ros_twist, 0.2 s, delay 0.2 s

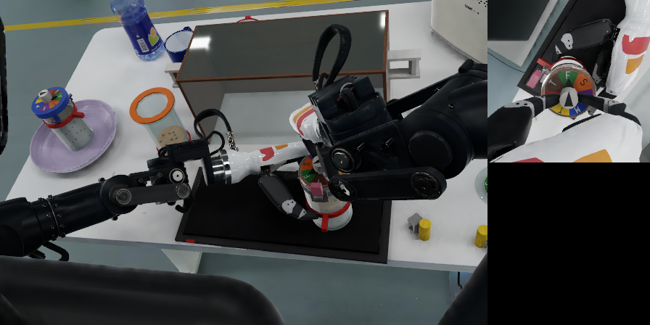R 381 -93 149, -3 7 -100, 84 55 1, 19, tips -9 111 203, -9 154 207, -16 119 145, -37 124 145, -55 128 144. L 386 -87 64, -49 -74 -47, 84 -55 -1, 71, tips -17 99 185, -14 195 188, 1 134 131, 21 141 129, 39 150 128. Camera -16 -215 715, 54 32 -77, 21 -95 -25

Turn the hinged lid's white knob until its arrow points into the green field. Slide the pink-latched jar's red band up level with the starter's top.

right_twist: {linear: {x: -0.001, y: 0.000, z: 0.000}, angular: {x: 0.01, y: 0.00, z: -0.01}}
right_gripper: {position: 0.000}
right_thumb: {thumb_x: 0.000, thumb_y: 0.000, thumb_z: 0.000}
right_index: {index_x: 0.000, index_y: 0.000, index_z: 0.000}
right_middle: {middle_x: 0.000, middle_y: 0.000, middle_z: 0.000}
right_ring: {ring_x: 0.000, ring_y: 0.000, ring_z: 0.000}
right_little: {little_x: 0.000, little_y: 0.000, little_z: 0.000}
left_twist: {linear: {x: 0.000, y: 0.000, z: 0.016}, angular: {x: -0.35, y: 0.24, z: 0.01}}
left_gripper: {position: 0.026}
left_thumb: {thumb_x: 0.000, thumb_y: 0.000, thumb_z: 0.000}
left_index: {index_x: 0.000, index_y: 0.000, index_z: 0.000}
left_middle: {middle_x: 0.000, middle_y: 0.000, middle_z: 0.000}
left_ring: {ring_x: 0.000, ring_y: 0.000, ring_z: 0.000}
left_little: {little_x: 0.000, little_y: 0.000, little_z: 0.000}
